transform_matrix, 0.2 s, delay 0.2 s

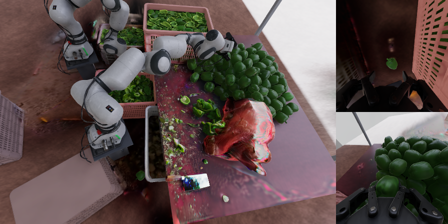R 950 -228 529, 72 4 -69, -7 -99 -14, 61. L 221 293 143, -20 9 -98, -45 -89 1, 89. Camera 68 -814 1302, 29 38 -88, 88 -46 9
right matrix: 0.690 -0.074 0.720 0.950 -0.151 -0.988 0.044 -0.228 0.708 -0.139 -0.693 0.529; gripper: 0.061
left matrix: 0.869 -0.454 -0.199 0.221 -0.445 -0.891 0.089 0.293 -0.217 0.011 -0.976 0.143; gripper: 0.089

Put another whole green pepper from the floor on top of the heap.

right matrix: 0.690 -0.071 0.720 0.950 -0.146 -0.988 0.043 -0.228 0.709 -0.135 -0.692 0.516; gripper: 0.022
left matrix: 0.868 -0.454 -0.199 0.221 -0.445 -0.891 0.090 0.293 -0.218 0.010 -0.976 0.143
